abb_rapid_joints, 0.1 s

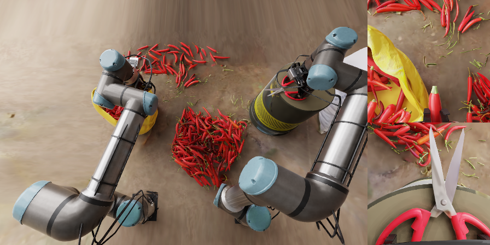R joints 61 -77 69 -81 -90 46, 574 -463 368, 0 0 -100, 96 27 0, 88. L joints 72 -86 85 -100 -92 -189, 583 242 353, 17 -10 -98, -17 -98 7, 12. Camera 144 -4 1131, 32 6 -94, 2 -100 -6
T_ROB_R: MoveAbsJ [61.2,-77.2,68.8,-81.5,-90.2,45.8], vmax, fine, tool0;
T_ROB_R: g_MoveTo 87.6;
T_ROB_L: MoveAbsJ [71.8,-85.9,84.7,-100.1,-92.2,-188.9], vmax, fine, tool0;
T_ROB_L: g_MoveTo 12.5;

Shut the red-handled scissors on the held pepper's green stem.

T_ROB_L: MoveAbsJ [82.1,-78.6,75.3,-87.4,-90.1,-187.1], vmax, fine, tool0;
T_ROB_L: g_MoveTo 0.2;
